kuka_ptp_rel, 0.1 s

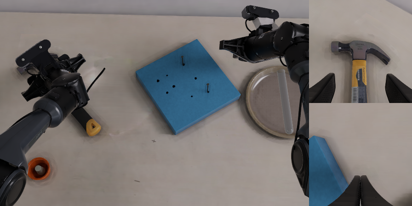R joints -7 141 -123 19 56 -6, 578 -231 68, 37 29 -88, 4 -95 -30, 0. L joints -23 131 -88 61 46 -104, 519 250 69, 56 47 -68, 65 -76 0, 60. Camera 86 -24 886, 39 1 -92, 1 -100 0

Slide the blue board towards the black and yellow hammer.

R: PTP_REL {A1 -0.13, A2 0.69, A3 -1.12, A4 0.32, A5 0.52, A6 -0.24}
L: PTP_REL {A1 0.03, A2 -0.05, A3 -0.01, A4 -0.07, A5 -0.03, A6 0.11}
L: GRIP(59.9)
